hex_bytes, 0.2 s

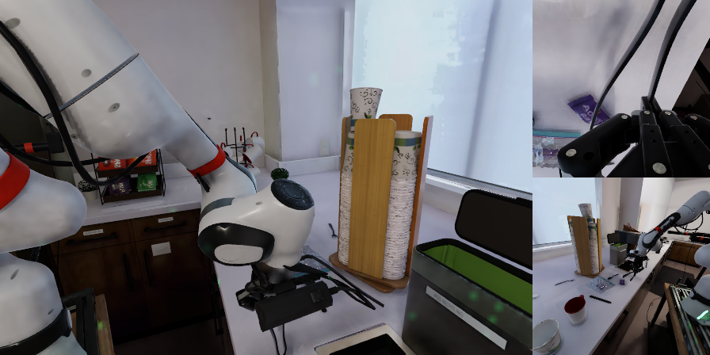R -29 446 492, -18 92 34, -92 -3 -39, 4. Camera 512, -1 27 96, 100 4 0

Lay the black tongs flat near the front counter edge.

9528F18218087F7802FFF
